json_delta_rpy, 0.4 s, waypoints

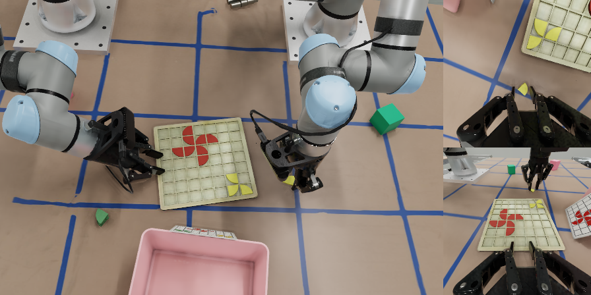R 456 -83 19, -11 70 -70, 99 16 0, 40. L 483 225 17, 0 0 -100, -91 -42 0, 39. Camera 866 10 817, -50 6 -87, 0 100 7

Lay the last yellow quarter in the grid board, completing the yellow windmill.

{"right": {"position": {"x": 0.1, "y": -0.1, "z": 0.0}, "rotation": {"roll": -0.1, "pitch": 0.0, "yaw": 0.0}, "grip": 0.44}, "left": {"position": {"x": -0.8, "y": -0.8, "z": -1.8}, "rotation": {"roll": 0.0, "pitch": 0.2, "yaw": -0.3}, "grip": 0.00}}
